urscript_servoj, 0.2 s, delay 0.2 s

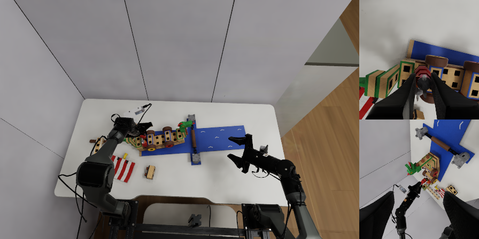R joints 0 50 -35 60 49 37, 233 -164 285, 56 66 -50, -64 -4 -76, 74. L joints -5 98 -62 -3 43 -26, 364 254 139, 29 -9 -95, 34 -92 19, 22. Camera -82 42 1089, 48 1 -88, 2 -100 0
servoj([0.0023, 0.8814, -0.6113, 1.0430, 0.8592, 0.6475]) # right
rq_move(66) # right
servoj([-0.0853, 1.7126, -1.0782, -0.0546, 0.7473, -0.4581]) # left
rq_move(200) # left

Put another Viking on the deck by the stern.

rq_move(65) # right
servoj([-0.0882, 1.7432, -1.0636, -0.0568, 0.7146, -0.4584]) # left
rq_move(232) # left
